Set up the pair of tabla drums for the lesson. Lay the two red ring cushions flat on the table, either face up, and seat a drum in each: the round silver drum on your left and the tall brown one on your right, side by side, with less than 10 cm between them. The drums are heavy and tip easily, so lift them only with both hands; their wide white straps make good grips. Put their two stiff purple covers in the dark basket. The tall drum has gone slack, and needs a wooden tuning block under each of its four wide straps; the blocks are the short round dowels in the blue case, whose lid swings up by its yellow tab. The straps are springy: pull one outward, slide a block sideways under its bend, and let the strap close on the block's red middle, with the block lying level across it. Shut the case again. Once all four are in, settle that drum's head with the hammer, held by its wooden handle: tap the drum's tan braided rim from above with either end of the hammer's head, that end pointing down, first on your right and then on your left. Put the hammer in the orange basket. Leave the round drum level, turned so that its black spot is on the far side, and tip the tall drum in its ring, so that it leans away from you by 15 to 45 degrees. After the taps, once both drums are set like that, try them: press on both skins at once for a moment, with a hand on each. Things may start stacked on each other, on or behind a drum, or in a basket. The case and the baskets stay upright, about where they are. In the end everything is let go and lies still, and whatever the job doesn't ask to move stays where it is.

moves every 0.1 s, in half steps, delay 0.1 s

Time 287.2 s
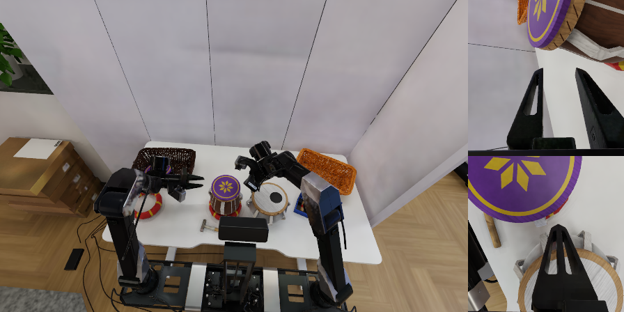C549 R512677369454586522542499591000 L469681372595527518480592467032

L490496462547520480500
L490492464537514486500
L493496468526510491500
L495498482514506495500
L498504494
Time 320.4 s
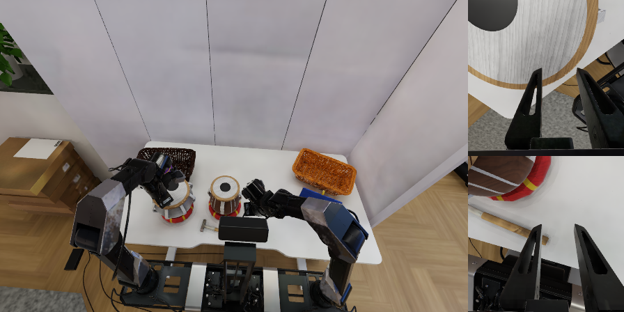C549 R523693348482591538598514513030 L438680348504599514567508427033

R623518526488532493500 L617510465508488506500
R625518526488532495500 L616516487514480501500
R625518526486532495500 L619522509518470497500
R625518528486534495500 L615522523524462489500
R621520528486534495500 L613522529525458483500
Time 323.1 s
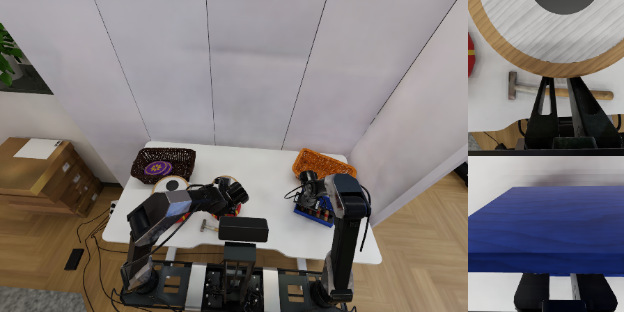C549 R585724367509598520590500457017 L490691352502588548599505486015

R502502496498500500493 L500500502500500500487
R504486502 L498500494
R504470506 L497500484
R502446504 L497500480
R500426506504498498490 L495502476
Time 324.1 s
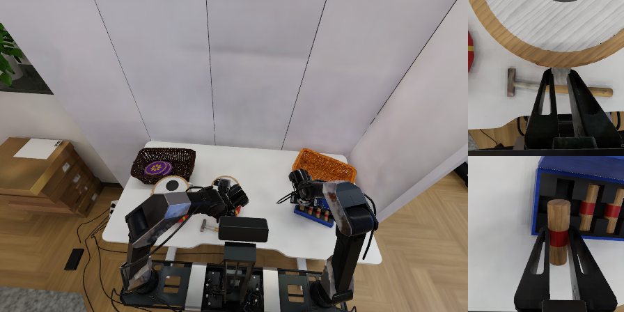C549 R579709363529590533594479474017 L490691350503587548599504487015

R412502466526454461490 L498502492
R399500475526452465490 L498502492
R391500479526450465490 L498502494
R393494477528452463490 L498502496
R397490471526454463490 L498502496
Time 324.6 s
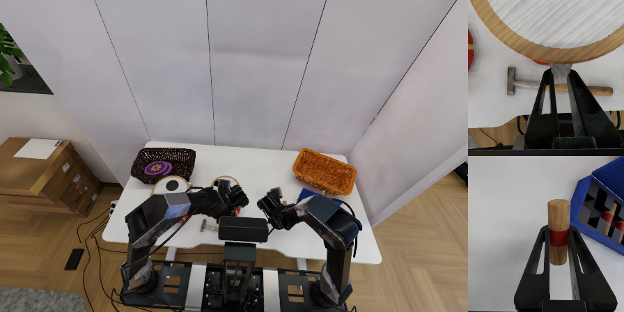C549 R558707358538565566586449501017 L490691349502587548599505487015

R403486470524454463490 L498502496
R407484470524454461490 L498502496
R413488472522454461490
R415492474520456461490
R425492477518462465490
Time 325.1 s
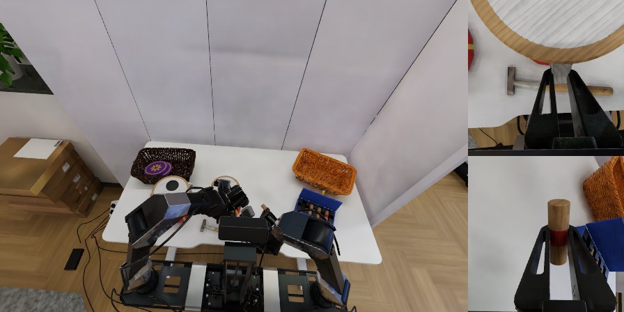C549 R535703352525536590558420516017 L490691349502587548599505487015

R431494479515464467490
R441492483515468469490
R447490482515472471490
R445488484515476471490
R439484485515476473490
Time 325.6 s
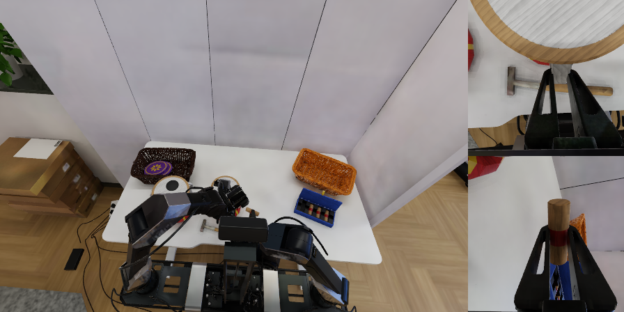C549 R520699349506518598524404516017 L490691349502587548599505487015

R431484489513482479490
R426484493511486483490
R432486499506492494490
R448492500
R470494499
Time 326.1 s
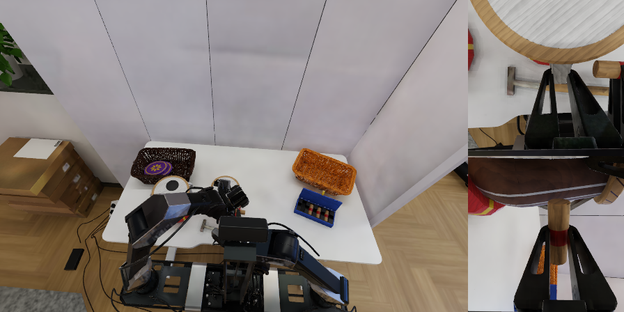C549 R505696348497510599505401510017 L490691349502587548599505487015

R488498499
R496500498
hold
R498498498
R498498498
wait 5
R492498504
R484496509
R480498509
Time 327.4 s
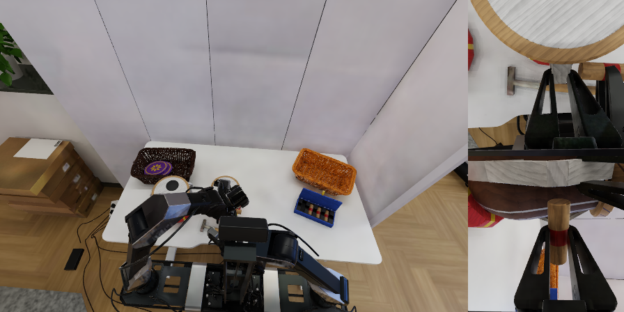C549 R501695348496510599507401510017 L490691349502587548599504487015

R480500509
R480502507
R480502505
R482502503
R484502503
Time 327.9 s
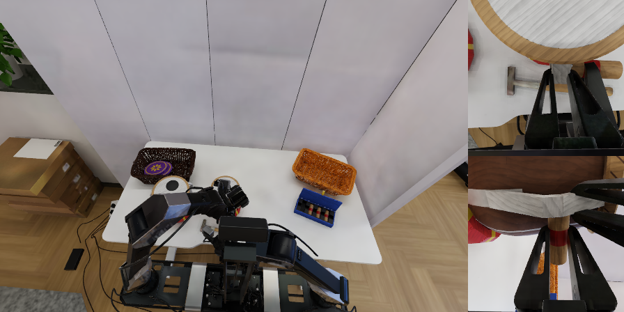C549 R496695349496509599507401510017 L490691349502587548599504487015

R490502502
R496502500
hold
hold
hold
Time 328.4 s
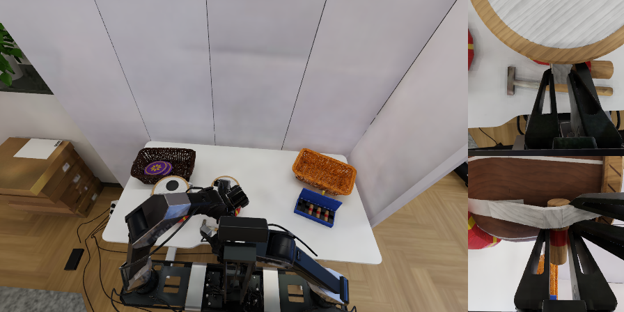C549 R495695350496510599506401510017 L490691349502587548599504487015

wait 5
L498502502
L496502506
L496500506498500500514
L496500506498500500509
R500500500502500502514 L498498508500498500506
R502500500502500502510 L505494512504498496500
R502500500500500500506 L502474506504498494500
L500456500504498496500
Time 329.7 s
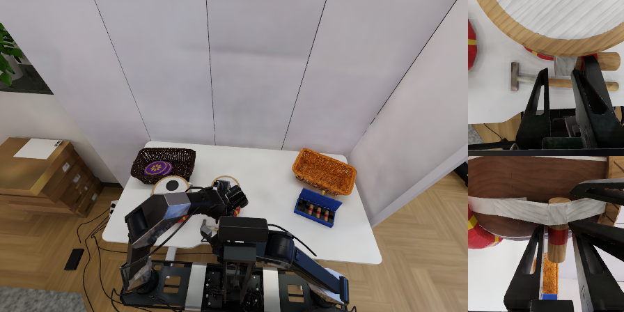C549 R495695350497509600507401509027 L488692348501589546599506486023

R514500497498498500500 L500448494
R528502495496498502500 L502448492504498494500
R544504492494500500500 L504466498504498494500
R552506492492502500500 L506482504
R546504494492502498500 L504492506
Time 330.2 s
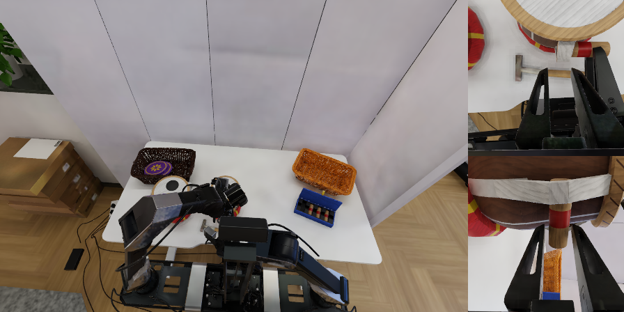C549 R500696348495512599508401513026 L487684345502589546599505486023

R538504496494502498500 L504494506
R522502499498502500480 L504494508
R512502501500500498480 L504494508
R506500502500500498490 L502496506
R506502502 L500498504
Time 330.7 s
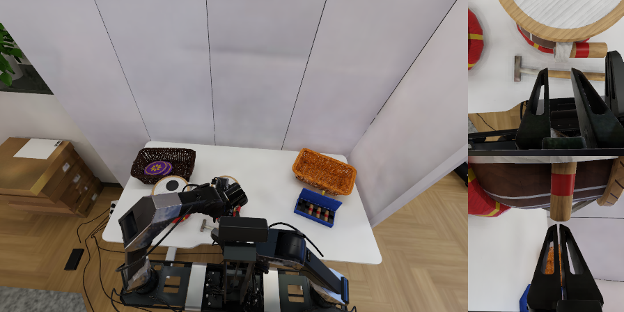C549 R505696347495515599508402516004 L488684346502589546599505486023

R504500502
R504500502
R504500502
R494500502
R484498503
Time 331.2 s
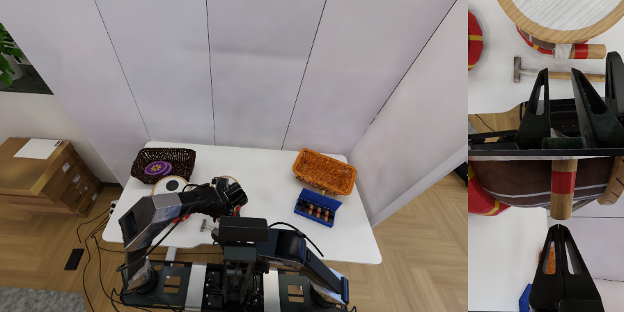C549 R505697347495516599507402516003 L488684346502589546599505486023

R476496503
R474496503
R474498503
R470498503
R472498503
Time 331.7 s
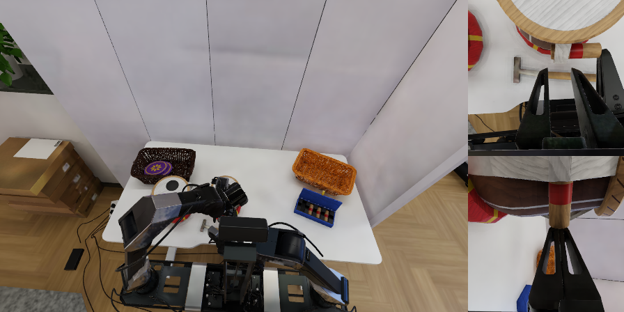C549 R502696348497516599506401516003 L488684346503588547599504486023

R474498501
R480498499
R486500499
R492500498
R492500496
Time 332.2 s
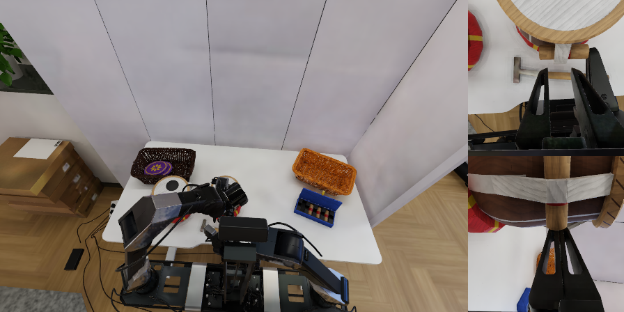C549 R499695349497516599506401516003 L488684346503588547599504486023

R492500496
R492500498
R494500498
R496500498
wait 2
R520502491 L494502502496512506500
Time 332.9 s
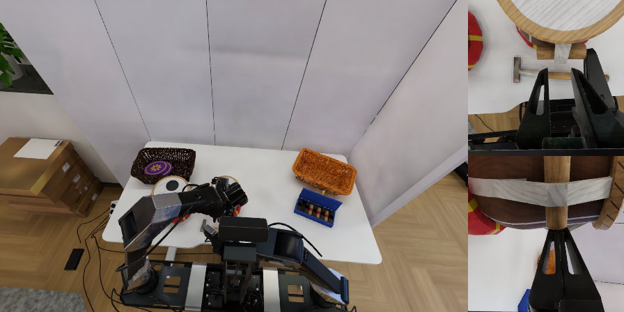C549 R498695349496516599506401516003 L488684346503588547599504486023

R539502484 L488506505492524510500
R577506480496506504505 L474506503487536513500
R603504483492510510505 L464504502485546515500
R608504497487520519505 L456498502491550512500
R603504509481528529500 L454496500494554510500
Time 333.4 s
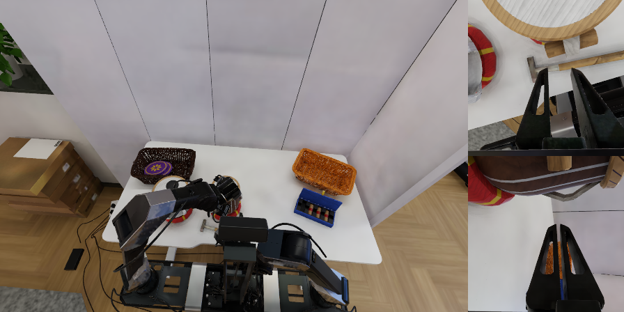C549 R511697344497519598516403520006 L484684346507592538588512454023

R597500520479534531505 L458496512498552508505
R597496522480538535500 L463496526500550506505
R599498524478544535505 L466498540498548502505
R603496525478546537500 L468496548496544498500
R605498525478548537505 L470496553492542492500
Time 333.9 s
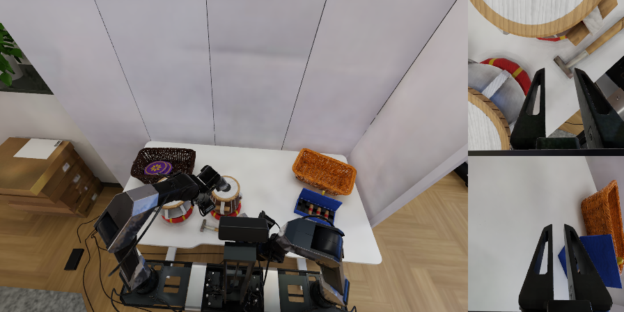C549 R534699348516541590554420527013 L476683351519594530553515417029

R607500525478552539500 L472498555487544487500
R611500525480554537506 L478514555479544487500
R615498525482554535500 L484526555475546487500
R621500523482554535506 L488538553479546489500
R625500520482556535500 L488542551485546489500
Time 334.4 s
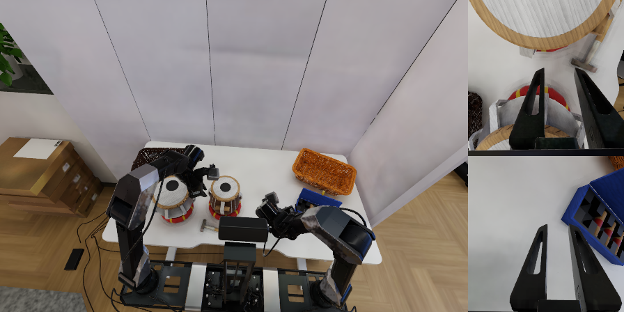C549 R558701353531567568586450510022 L472684362539592504511500401029

R621502519478556535500 L490530537491534488500
R611506519474554535500 L489520527498522490500
R599510518474550539500 L493510512500512496500
R591514516472548541500 L496502506
R583530514472546541500
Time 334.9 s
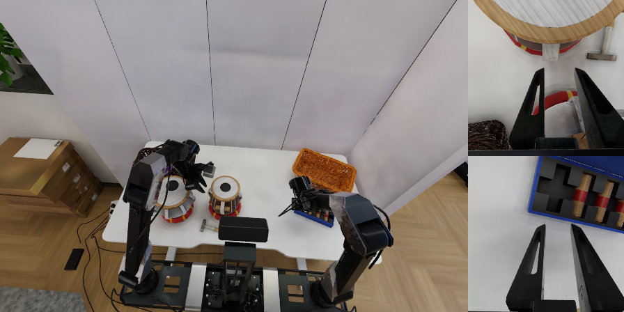C549 R581703358525589537596482479025 L470689369545589491487497401029

R575544517474544541500
R554550510483528525500 L498504498
R536548504490514508500 L498504498
R514528497494506502500
R508514494
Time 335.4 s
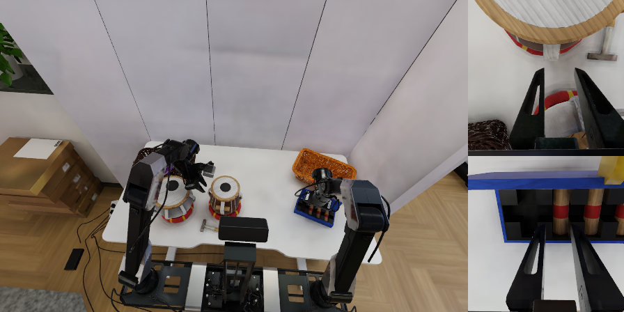C549 R592712362508597521591501458025 L470689369545589491486497401029

R506504492
R506502494
R506502494
R506502494
R506502496
R504502496
R502502496
hold
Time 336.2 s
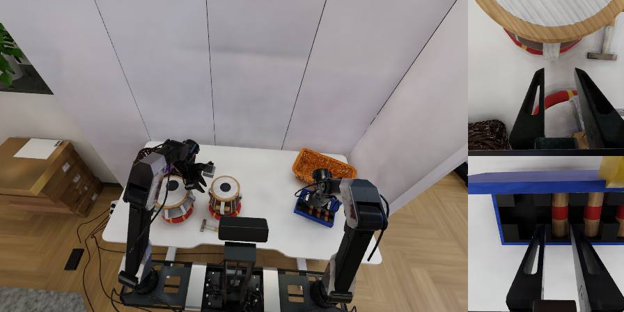C549 R593713362508598520590501457025 L470689369544589491486497401029

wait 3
R502518500 L508512504502500498500
R504536502 L516526507
R506550502500498498500 L520532505504500500500
R506552502 L522534503
R504540502 L520524499
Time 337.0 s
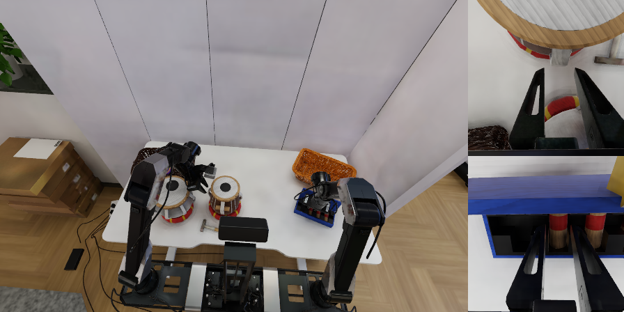C549 R593720362509598520590501457025 L472693370546589493487498401029

R502528504 L514520497
R502512504498498500484 L508510498502500500471
R500506500498498500484 L506504498502500500471
R500502500500500500492 L506500500502502500485
R500500500500500500493 L506498500502502500486
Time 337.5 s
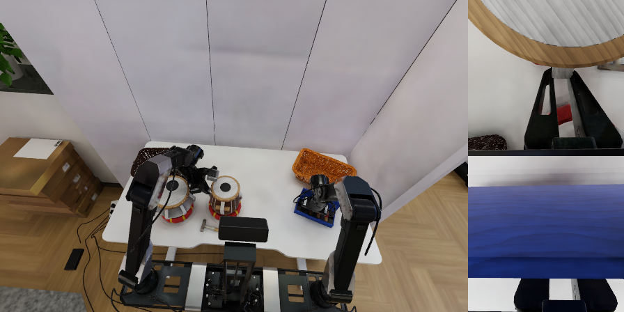C549 R594724362509598519591500458017 L474697370546589493487498401015

R500500500500500500493 L506498500502500500486
R500500502500500500493 L506498500500500500486
R502484504 L502500492502488498490
R502470506 L495500484502472498490
R500444504500498498490 L491500472500460498490
R498422504 L488500466500452498490
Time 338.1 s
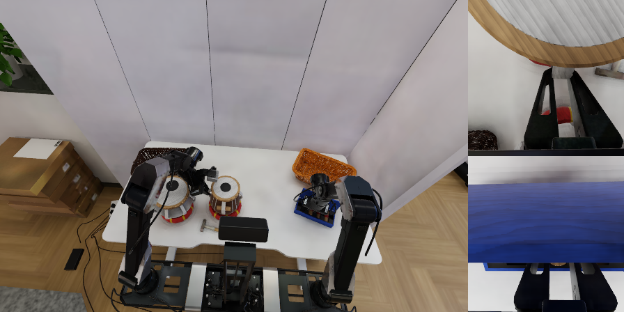C549 R594722362509598517591499458017 L474697369547588499500499400015

R472428491509482478490 L486502463500450500490
R447446478514466459490 L488502460500452500490
R418476464516454455490 L492502458500454500490
R418494466518454455490 L496502456500456500490
R413502472520454457490 L502504456498458498490
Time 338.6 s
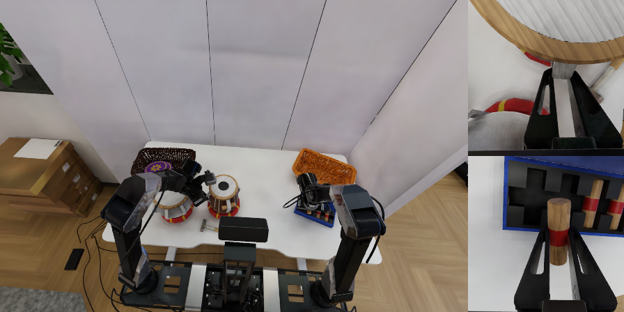C549 R586709358531590530594476476017 L472697362543587522544500410015

R405502480522452459490 L508504458498458498490
R397498487526452461490 L512504459498460498490
R393498489526452459490 L516504461500460500490
R397496483524452457490 L521504467500462500490
R401492478522452457490 L525502469500462500490
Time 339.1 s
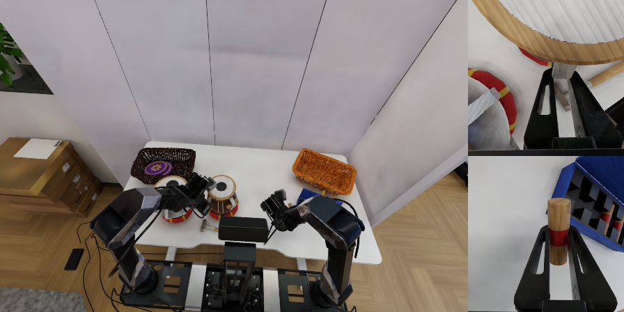C549 R564708355544564563582443500017 L475697355532586539577501436015

R405488474522454457490 L529502475498462500490
R407488474522454459490 L533502478498462500490
R405492474518452459490 L537500486500460498490
R407492474516452459490 L542500490500460500490
R413492478512458465490 L544500498500460500490
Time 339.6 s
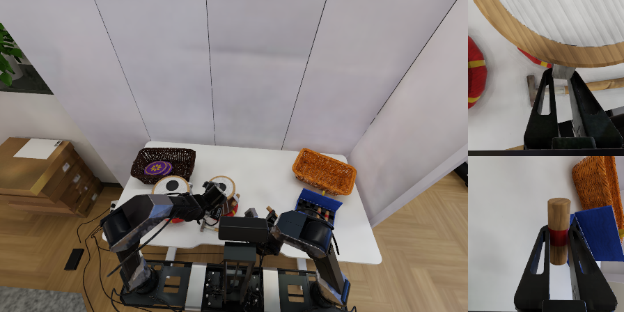C549 R541704351533534588550414514017 L480697351515586548596500471015

R421492480511464471490 L546502506500458500490
R425488483511466473490 L541502510500464498490
R431486483511468475490 L537502510500472498490
R431480483513472475490 L521502511500486498516
R427478483513474475490 L508502510500496500516
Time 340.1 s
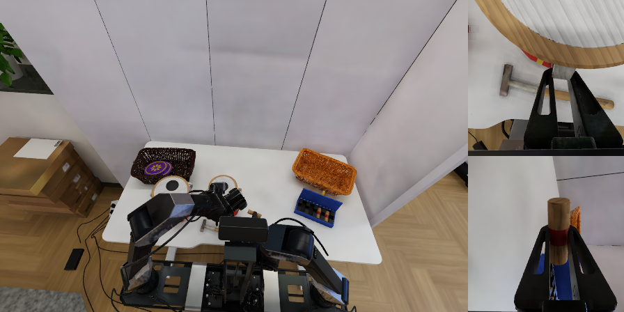C549 R522700347511518598517403516017 L488697350499587549600500502016

R421480488511478483490 L502502508502498500512
R418480494510482490490 L498500504
R430486499506490496490 L496482494498510500500
R444494503 L493464486494522500500
R468498501 L493452484496524498500
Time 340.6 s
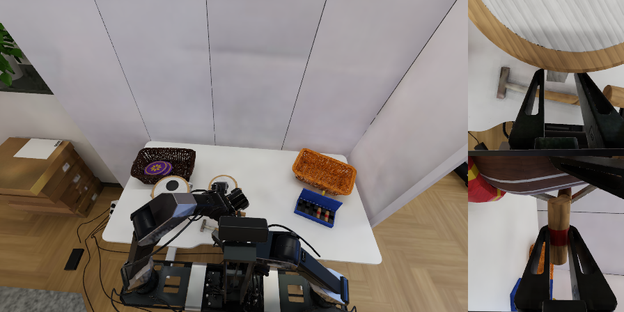C549 R505696346499510599501401510017 L489697350501587549600501497030

R486498501 L491452486498522498500
R496498498 L492472494498512498500
R496498498 L494486500
R496498498 L496494504
R496498498 L496498504
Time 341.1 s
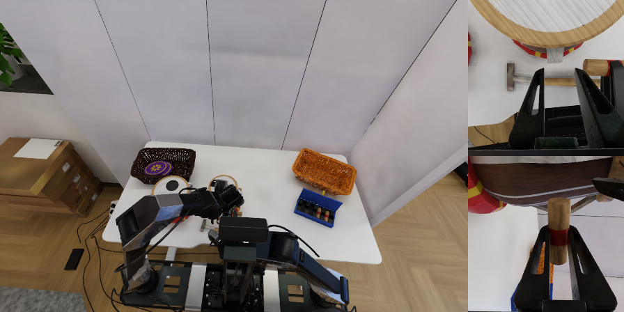C549 R503696346499510599501401510017 L488690347508588547599500484030

L496498504
L496498502
hold
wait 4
R496498506500498498490 L501506514500496496500
R493496512500496496490 L501512526500492494500
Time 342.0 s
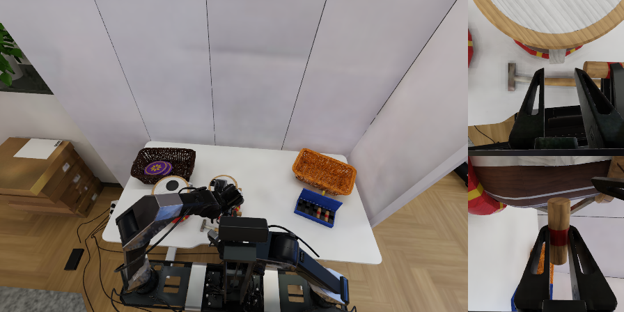C549 R502696346498510599501401510017 L488690348508588546599499485030

R493494514500496496490 L499514530500494496500
R495494516 L499514526498496498500
R499496512 L501510516498498500471
R502498506 L502506506500500500471
L502502502500500500484
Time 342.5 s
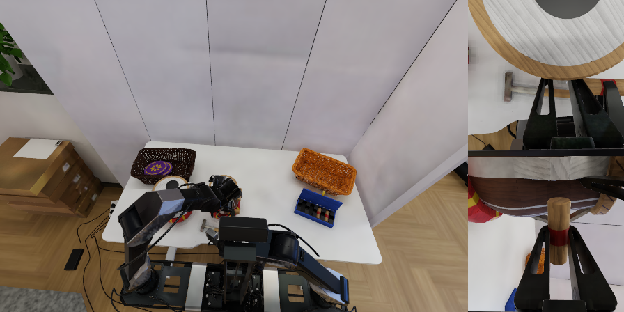C549 R500695348495510599498401510017 L488691353510588546599495488015

L500504500500500502487
L500504500500500502487
L500504500500500500487
L500504492
L499502484
L497502478
L497502474
L495504482
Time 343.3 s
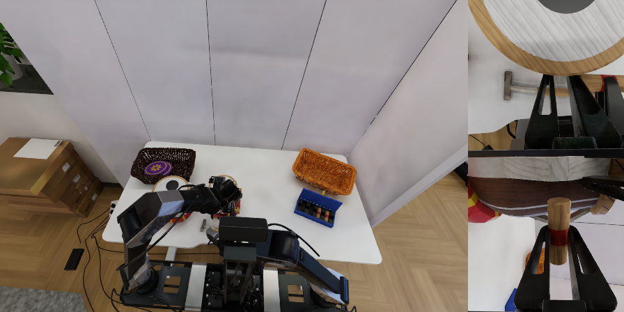C549 R500695348496510599499401510017 L488691352510588547599495488015

L497504488
L496504492
L496504492
L496504492
L496504492
L496504492
L498502494
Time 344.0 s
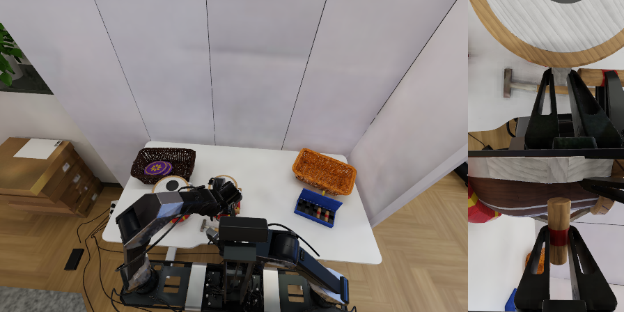C549 R500695348496510599499401510017 L488691351510588547599495488015

L498502496
L498502496
L498502496
L498502496
R494500508498498500490 L498502496
R489500515 L498502496
R485500515 L498502496
R482500509 L498502496
R480504505 L498502496
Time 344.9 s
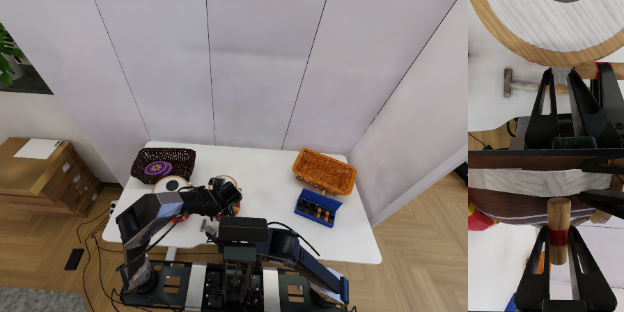C549 R498695350495511599499401511017 L488691351510588547599496488015

R478504503 L498502496
R480504501 L498502496
R482502501 L498502496
R490502500 L498502496
R494502498 L498502496
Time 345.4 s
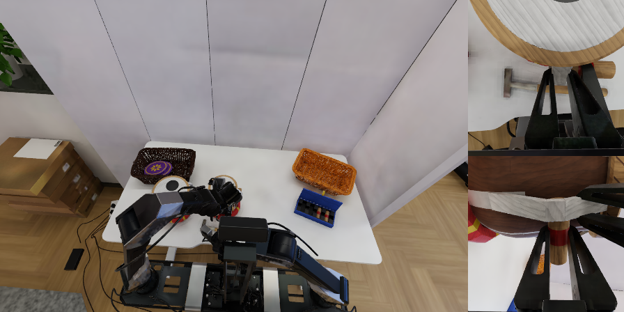C549 R494695351495511599498401511017 L488691351509588547599496488015

R498502498 L498502496
L498502496
L498502496
L498502496
L498502496
L498502496
L498504502
L496502506
L496502504500500502514
L498500504500500500509
R500500500500498500514 L498500504500500500506
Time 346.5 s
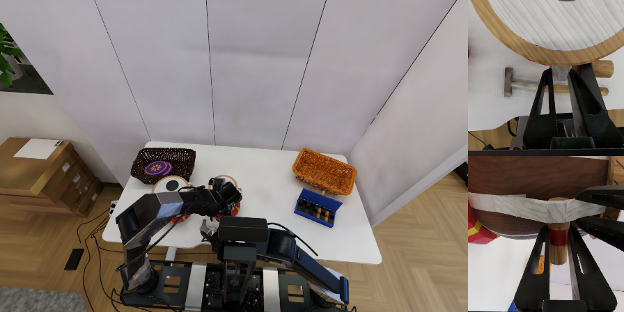C549 R494695351495511599498401511017 L487692350509588546599497488020

R500500500500498500510 L507494512
R500500500502500500506 L502474504
L500456498
R514502495498500500500 L500448492
R526500493494500500500 L504444494506500494500
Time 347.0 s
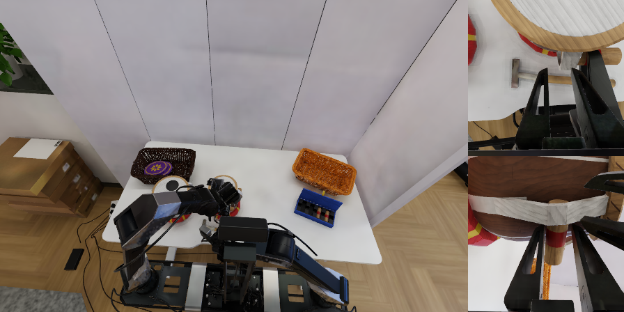C549 R494696351494511599498401511027 L485689348506590544599499488023

R538496488492502500500 L506464500506500494500
R543494486494502502500 L508482506504500494500
R540494488494502500500 L508490508
R532498493 L508492508
R516494497498500500480 L508492508
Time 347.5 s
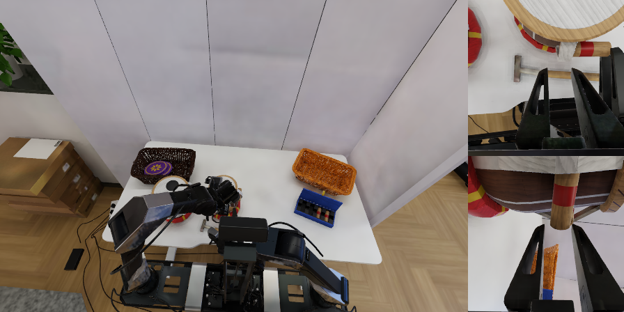C549 R503696348496517598499401517027 L485684346507589545599498488023

R506496500500500502480 L508492508
R502496500500500502490 L506494508
L504496506
L502498502
hold
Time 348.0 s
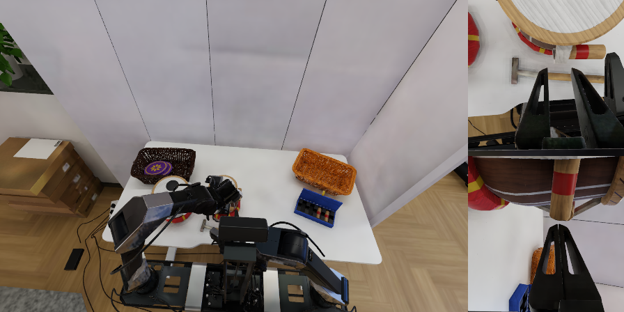C549 R504696348496517598499402517003 L486684347509589545599496488023

hold
R492498502
R484498503
R476498505
R474498503
R472500503
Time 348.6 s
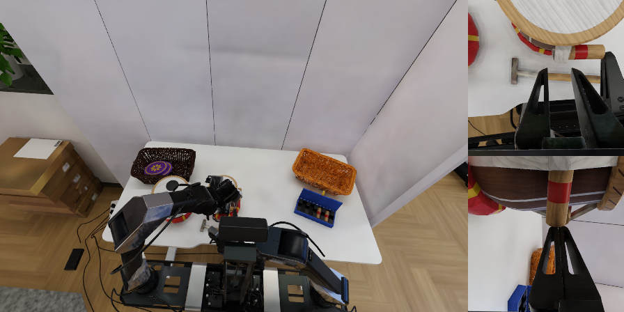C549 R502695348496517598499402517003 L486684347509589545599496488023

R468500503
R472500501
R474502501
R482500499
R488500499
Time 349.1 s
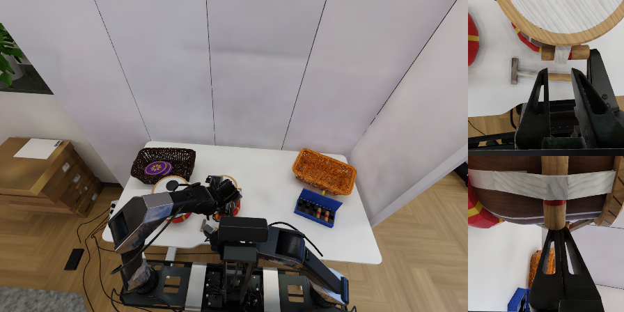C549 R498695350497517598498402517003 L486684347509589545599496488023

R492502496
R492502496
R492502496
R492502496
R494500496
R496500498
hold
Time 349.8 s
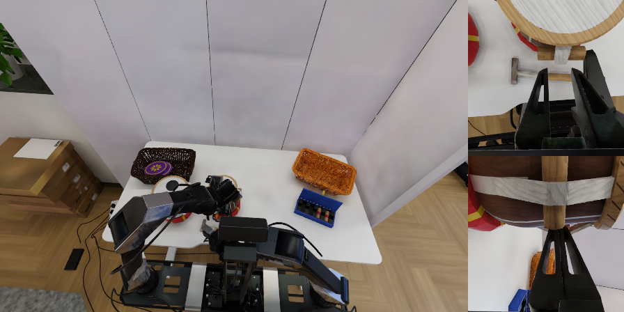C549 R497695350497517598499402517003 L486684347509589545599496488023

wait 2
R518498493 L494504502496510504500
R535498486 L488508505492522508500
R571498483498504502500 L474508505491536512500
R597498484494508504500 L462510504489548515500
R610498493487518513506 L454504502492550510500
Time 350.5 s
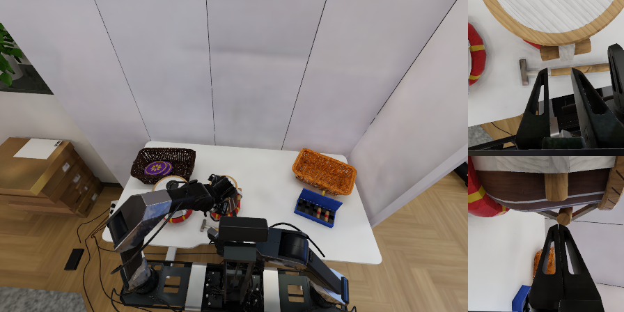C549 R504695346495519598502402519003 L483685347512592539594502465023

R610498505481526523506 L450500502494552508500
R611496515479532527507 L455498512498552506504
R613496519477538531500 L459498524500548504500
R613498519477542531505 L466500536502546498505
R613496519477544533500 L468498544502546494500
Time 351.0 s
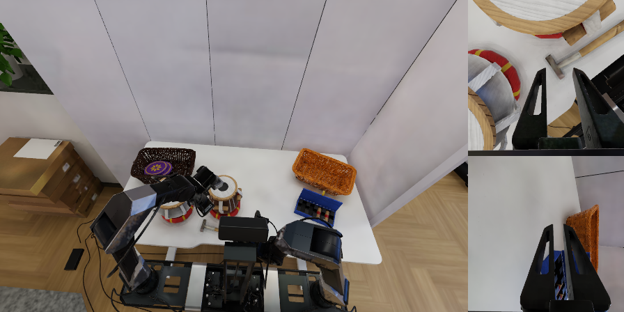C549 R529697347511537592534411532012 L474685350523593527564507423027

R611498519480546537505 L470496551497544488500
R611500519482548537500 L472494553495542482500
R613502517482548535505 L479512557489544484500
R615502515484550535500 L487522557487546487500
R621500511487554533505 L492534552489548488500
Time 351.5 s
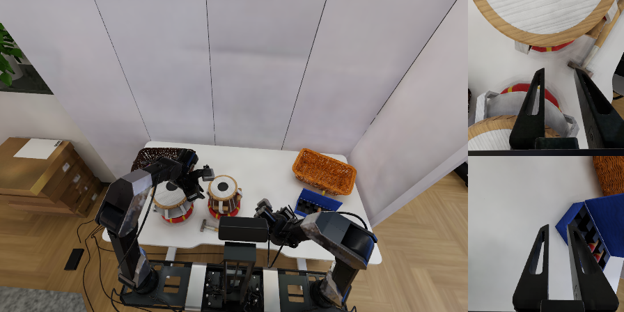C549 R553699351526561575572436527019 L470685361544589509522499402029

R625502508487556531500 L492538546495548488500
R622506506485554531505 L490528535498534490500
R620506507483554531500 L487516525500522492500
R610508505479554531500 L493506512502510496500
R600510507477552533500 L496502506
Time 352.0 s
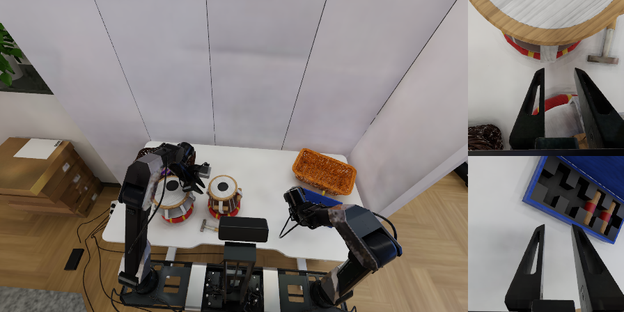C549 R579701353532580551593464498026 L468691369551585491488497401029

R588514508476548537500
R582518506476548539500
R576532507478544539500
R572546509480542537500
R550548504485528523500
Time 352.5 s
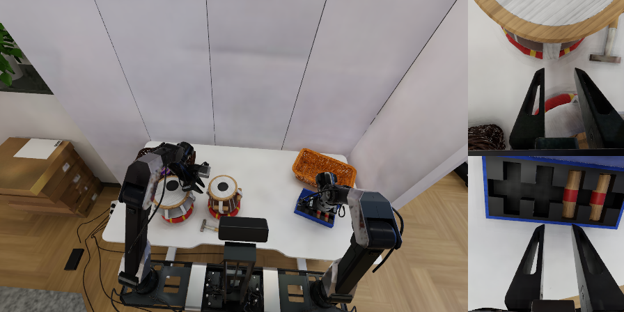C549 R596706356514596525594495466026 L468691369551585491488497401029

R530544501492512508500
R512524497
R508510492
R508504492
R506504494
